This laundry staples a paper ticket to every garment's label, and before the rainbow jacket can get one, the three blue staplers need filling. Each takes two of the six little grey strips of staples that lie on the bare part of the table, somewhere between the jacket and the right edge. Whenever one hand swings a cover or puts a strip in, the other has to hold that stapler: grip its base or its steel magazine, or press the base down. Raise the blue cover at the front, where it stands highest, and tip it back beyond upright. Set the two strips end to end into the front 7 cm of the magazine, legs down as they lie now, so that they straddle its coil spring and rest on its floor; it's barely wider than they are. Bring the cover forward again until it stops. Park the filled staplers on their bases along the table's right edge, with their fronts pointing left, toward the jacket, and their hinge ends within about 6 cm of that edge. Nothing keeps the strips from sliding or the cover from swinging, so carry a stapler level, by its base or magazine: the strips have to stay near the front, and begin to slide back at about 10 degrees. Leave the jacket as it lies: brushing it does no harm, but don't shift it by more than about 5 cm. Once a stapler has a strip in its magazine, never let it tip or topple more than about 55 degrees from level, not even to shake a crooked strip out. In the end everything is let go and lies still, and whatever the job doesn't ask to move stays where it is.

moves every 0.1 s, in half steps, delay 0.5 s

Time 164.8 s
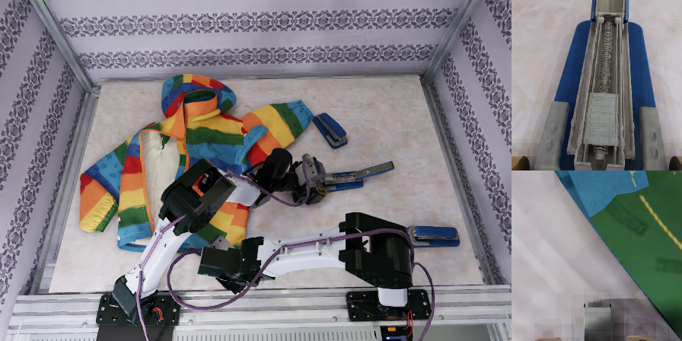C561 R483739309480596520566498575025 L549740373591539518519499402059

R503504495
R501504496
R501504496
R501504496
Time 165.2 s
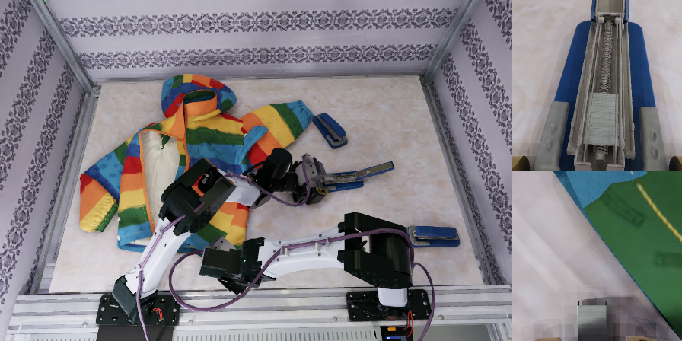C561 R485741308481596520566497575025 L549740373591539518519499402059

R501504496
R501504496
R503506495
R501504496
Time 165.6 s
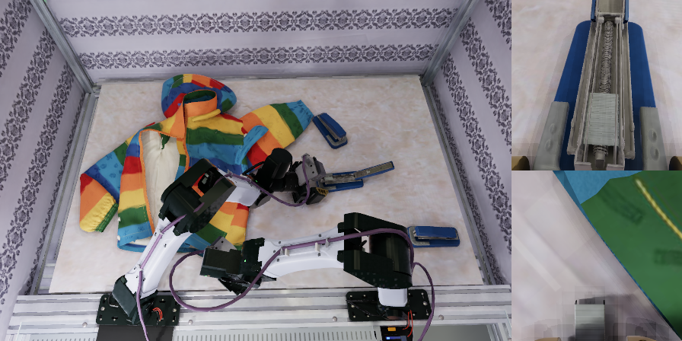C561 R485741308481596520566497575025 L549740373591539518519499402059

R501504496498500499474
R503506495498500499474
R503506495498500499490
R503504495498500499491
R503504495498500499491
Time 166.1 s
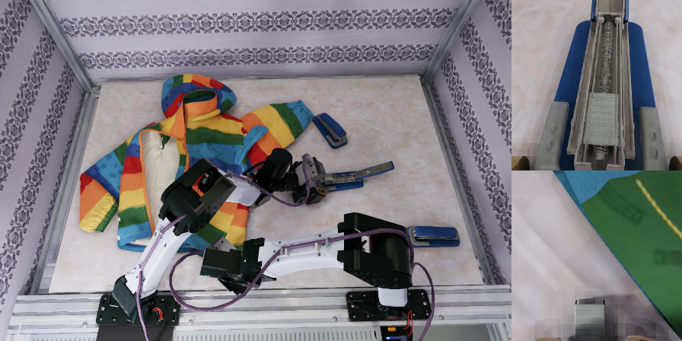C561 R485741308481596520566497575025 L549740373591538518519499402059

R503504495
R503504497
R510482493
R518458491498504499491
